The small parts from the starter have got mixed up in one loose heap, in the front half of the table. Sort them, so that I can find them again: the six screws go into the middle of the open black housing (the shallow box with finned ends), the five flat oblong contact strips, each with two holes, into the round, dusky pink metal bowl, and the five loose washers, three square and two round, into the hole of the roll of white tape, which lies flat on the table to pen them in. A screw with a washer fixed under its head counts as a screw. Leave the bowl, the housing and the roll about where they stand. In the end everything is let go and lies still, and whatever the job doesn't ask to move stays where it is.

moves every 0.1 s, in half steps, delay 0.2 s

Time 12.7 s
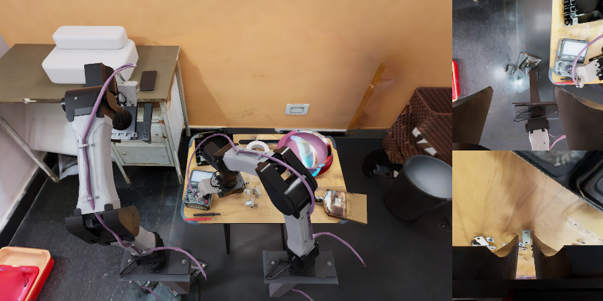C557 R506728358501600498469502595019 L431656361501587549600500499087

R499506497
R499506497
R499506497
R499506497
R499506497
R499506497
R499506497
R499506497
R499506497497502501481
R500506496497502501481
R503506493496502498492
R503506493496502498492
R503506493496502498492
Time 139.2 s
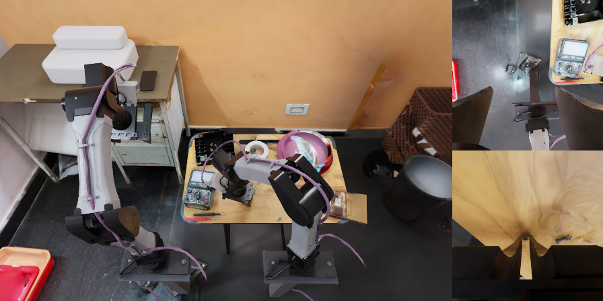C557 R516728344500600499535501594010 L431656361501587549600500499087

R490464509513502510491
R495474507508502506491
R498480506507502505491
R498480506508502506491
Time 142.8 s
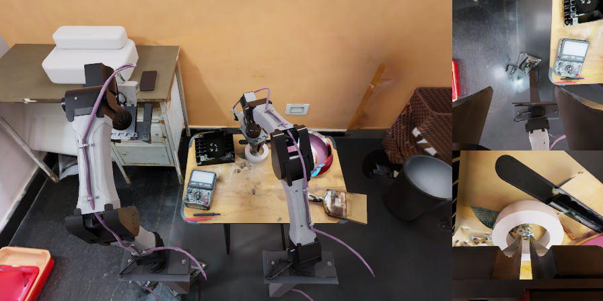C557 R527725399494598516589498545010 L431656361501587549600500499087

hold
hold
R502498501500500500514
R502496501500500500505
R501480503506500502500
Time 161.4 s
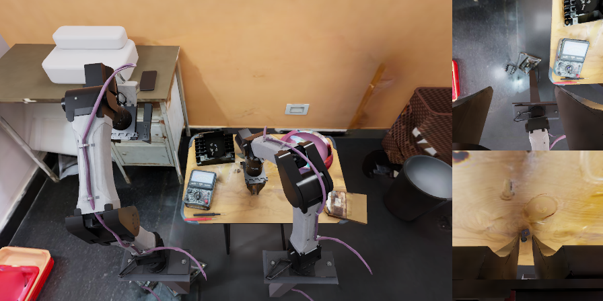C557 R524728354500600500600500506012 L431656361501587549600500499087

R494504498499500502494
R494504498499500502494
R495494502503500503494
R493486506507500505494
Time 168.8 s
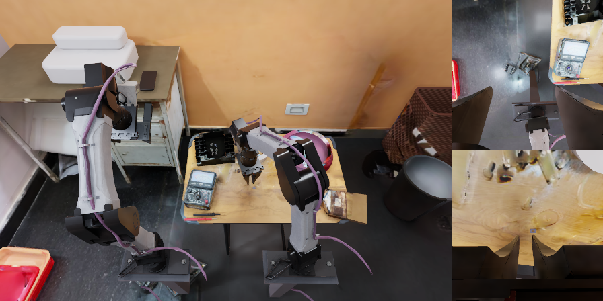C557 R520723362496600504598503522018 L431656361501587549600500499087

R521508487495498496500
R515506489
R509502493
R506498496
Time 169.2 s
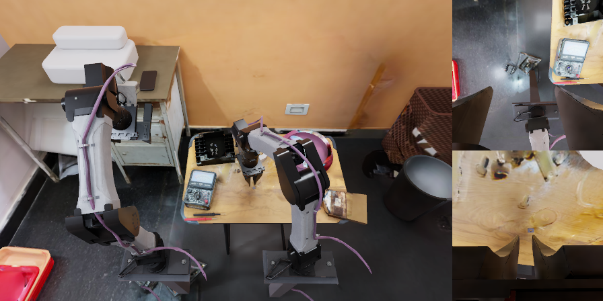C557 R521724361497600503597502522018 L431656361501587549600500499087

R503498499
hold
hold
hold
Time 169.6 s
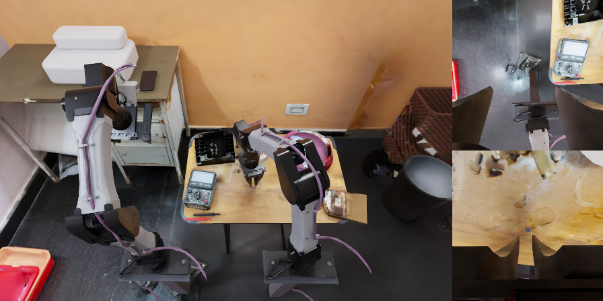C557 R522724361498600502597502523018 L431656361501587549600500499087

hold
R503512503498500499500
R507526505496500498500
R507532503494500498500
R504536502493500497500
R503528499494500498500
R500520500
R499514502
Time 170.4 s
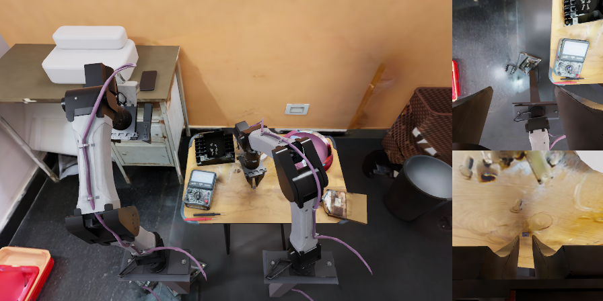C557 R523727361499600500597501523018 L431656361501587549600500499087

R499512502
R499512502
R499512502
R500510500
R500506500
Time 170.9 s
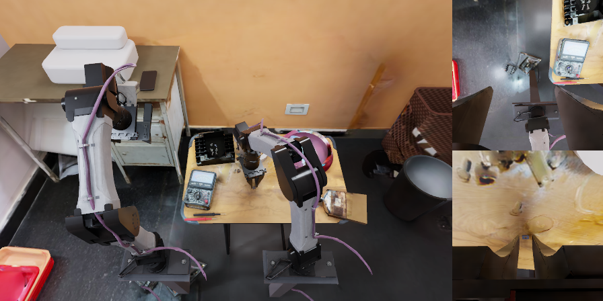C557 R523728361499600500597501523018 L431656361501587549600500499087

R500504500
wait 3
R500504500
R500504500
hold
R500504500
hold
hold
R500504500498500499482
R500504500498500499482
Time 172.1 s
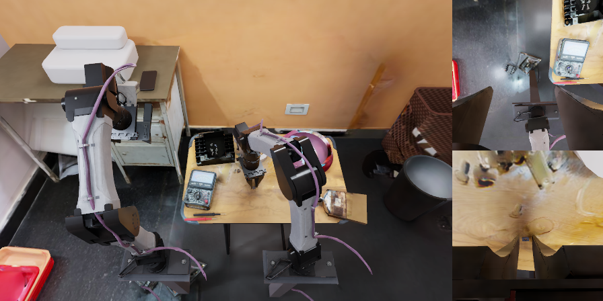C557 R523728361499600500597501523018 L431656361501587549600500499087

R496504498499500502492
R494504498499500502492
R496504498497500501492
R496504498
R496504498
R496504498
R496504498
R496504498
R496504498
R496504498
R496504498
R496504498
R496504498
R496504498
R496504498
R496504498
R494488504503500503492
R491474507508500506492
R488452514516500509492
R485430522522500514492
R494416556523500512492
R504408588521500511492
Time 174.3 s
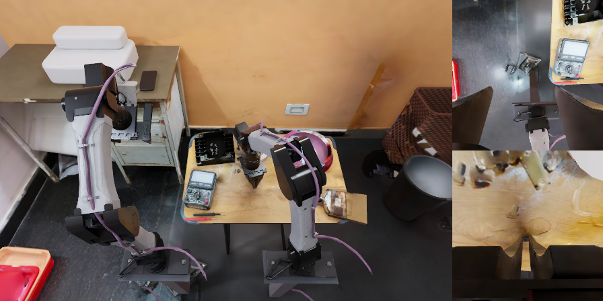C557 R524728362500600501597500523008 L431656361501587549600500499087

R521422632518500508492
R532450652514498504492
R533480644510496502492
R528490631508494501492
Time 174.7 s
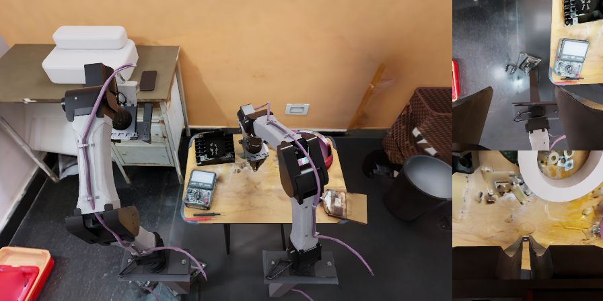C557 R525718378496599510598502521008 L431656361501587549600500499087

R515508589510494502492
R505526552512494503492
R499526519508494501492
R499524497
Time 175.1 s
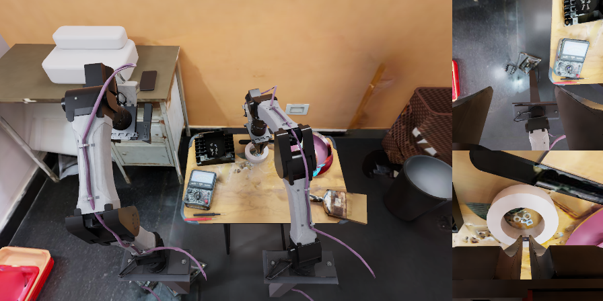C557 R530722397496599513598501521008 L431656361501587549600500499087

R499514491
R499502491
R498492495
R497490497
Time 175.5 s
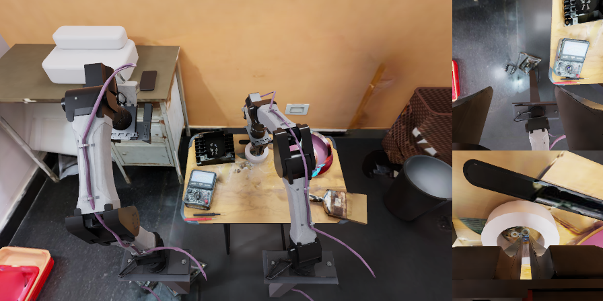C557 R530727398495599515597501522008 L431656361501587549600500499087

R497490497
R499490497
R499490497
R499490497
R499490497
R499490497
R501490498
R500490500
R499490502
R499490502
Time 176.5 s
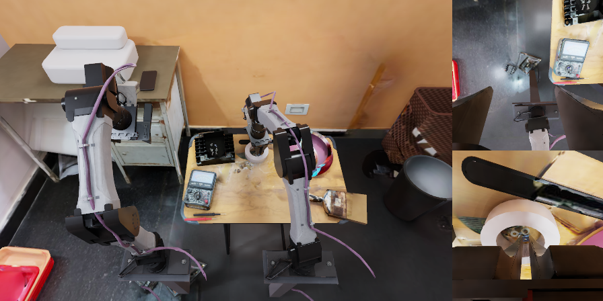C557 R530727398495599514597501523008 L431656361501587549600500499087

R499490502
R499490502504500502514
R499488502504500502514
R498472506508500501512
R498458510512500503500
R499442508516502504500
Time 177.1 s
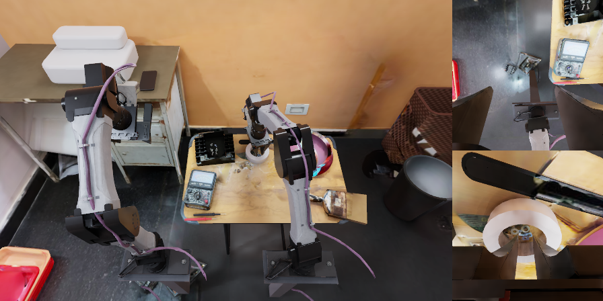C557 R530726397495599515597501523021 L431656361501587549600500499087

R500432506517502505500
R501410492521502507500
R502392479523502507500
R503380473535504510500
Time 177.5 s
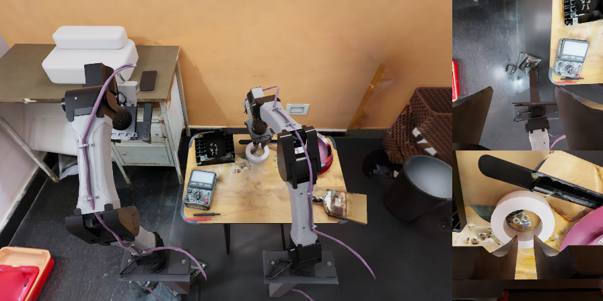C557 R530716398493597523597501523021 L431656361501587549600500499087

R503380473544504514500
R504400474550506516500
R504420476547506517500
R503452477530506512500
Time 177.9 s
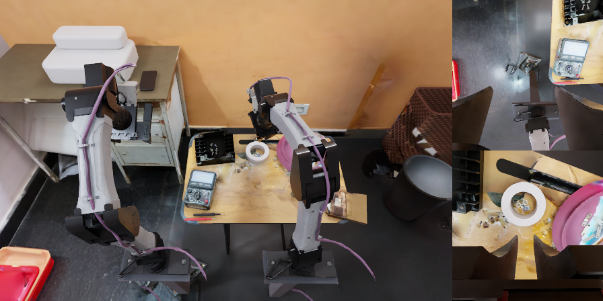C557 R531695394488588545597502523021 L431656361501587549600500499087

R500474485514506508500
R497496497502504505500
R499508502
R498510504
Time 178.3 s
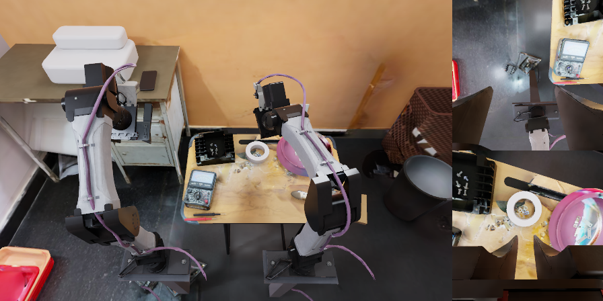C557 R532684390483577562597503522021 L431656361501587549600500499087

R497510503
R497510503
R497510503
R497508503
R496508505
R498508504
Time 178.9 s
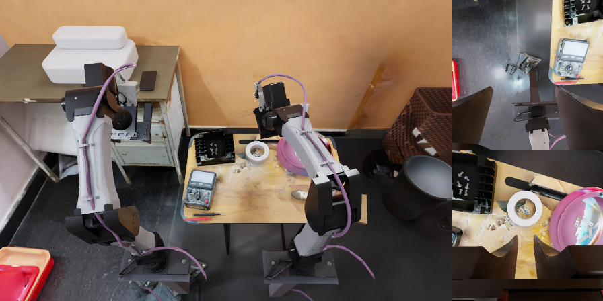C557 R532684390483577562597504522021 L431656361501587549600500499087

R498508504
R499508502
R499508502
R501508503
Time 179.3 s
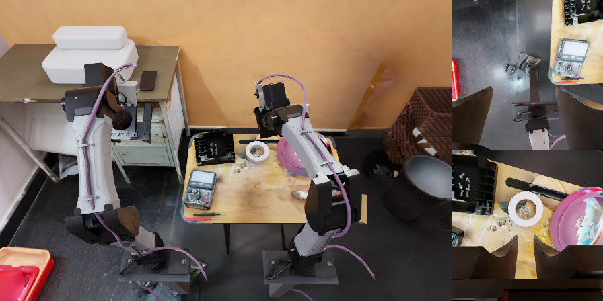C557 R531684390483577562598505521021 L431656361501587549600500499087

R501506503
hold
hold
hold
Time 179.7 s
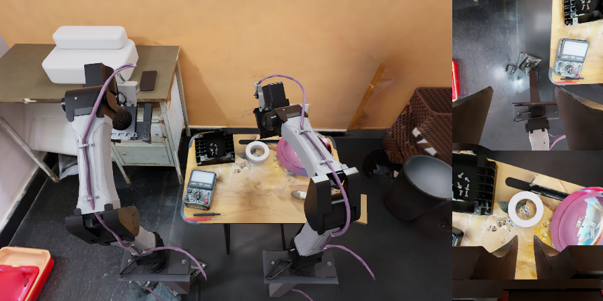C557 R531685390483577561598505521021 L431656361501587549600500499087

hold
hold
hold
hold
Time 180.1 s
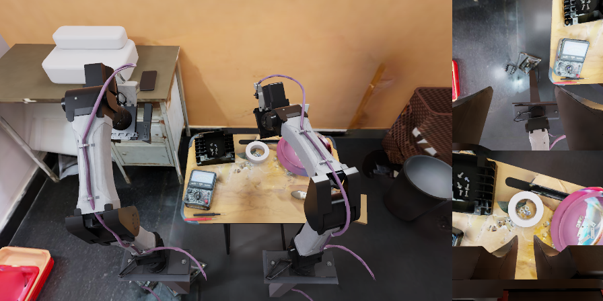C557 R531685390483577561598505521021 L431656361501587549600500499087

hold
hold
hold
hold
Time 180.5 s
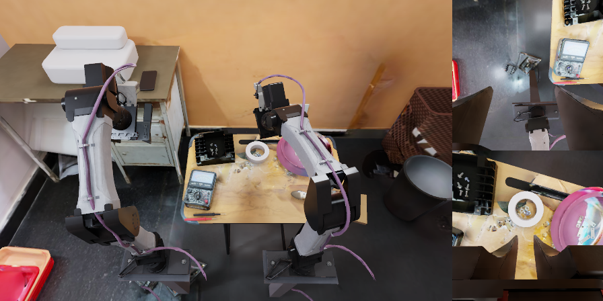C557 R531686390483577561598505521021 L431656361501587549600500499087

hold
hold
hold
hold
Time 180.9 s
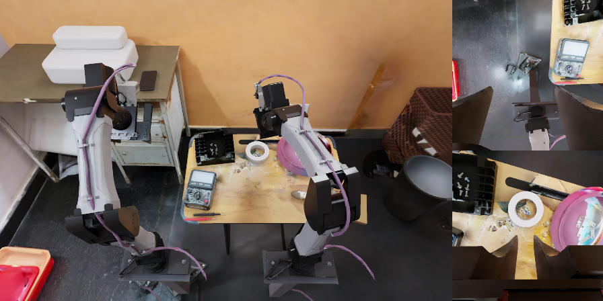C557 R531686390483577561598505521021 L431656361501587549600500499087

done
